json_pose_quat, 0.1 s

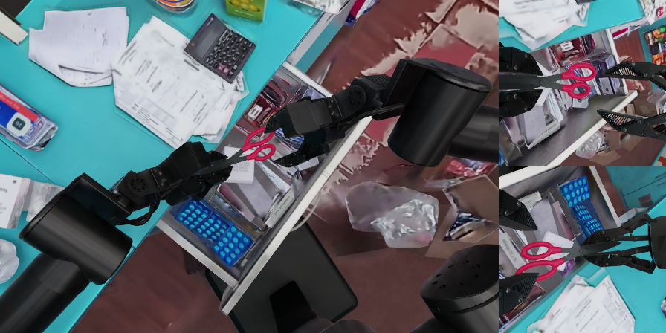R 344 -192 86, 16 52 -84, 97 -24 4, 60. L 372 -76 57, -5 -64 -77, -100 9 -1, 19. Camera 264 -71 753, 11 -8 -99, -54 -84 1
{"right": {"position": [0.344, -0.192, 0.086], "rotation": [0.159, -0.753, -0.594, -0.232], "gripper": 0.060}, "left": {"position": [0.372, -0.076, 0.057], "rotation": [0.247, 0.633, -0.695, 0.234], "gripper": 0.019}}

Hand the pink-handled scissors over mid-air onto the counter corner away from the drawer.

{"right": {"position": [0.289, -0.221, 0.072], "rotation": [0.154, -0.801, -0.508, -0.276], "gripper": 0.061}, "left": {"position": [0.373, -0.034, 0.074], "rotation": [0.255, 0.651, -0.668, 0.256], "gripper": 0.000}}
